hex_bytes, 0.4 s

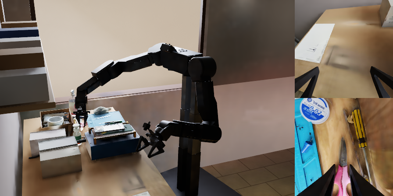R -417 840 1786, 5 90 -43, -100 0 -10, 26. L -16 740 1275, -65 51 -56, -56 17 81, 99. Base. Camera 853, 0 34 94, 100 0 0

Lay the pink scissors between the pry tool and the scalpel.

84977379781D788859FFF80080080080080080002E800800800
